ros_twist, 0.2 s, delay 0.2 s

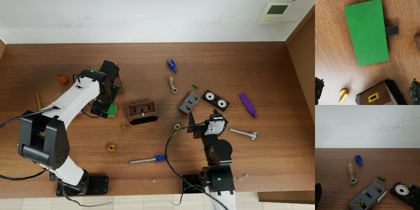R 242 -228 187, 99 9 -7, 9 -99 -5, 94. L 321 164 107, 12 11 -99, 94 -34 8, 94. Camera -46 -36 878, 43 -2 -90, -2 -100 2

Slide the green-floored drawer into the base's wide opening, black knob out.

right_twist: {linear: {x: 0.000, y: 0.000, z: 0.000}, angular: {x: 0.00, y: 0.00, z: 0.00}}
right_gripper: {position: 0.094}
left_twist: {linear: {x: 0.004, y: -0.013, z: -0.038}, angular: {x: 0.05, y: 0.09, z: 0.13}}
left_gripper: {position: 0.094}
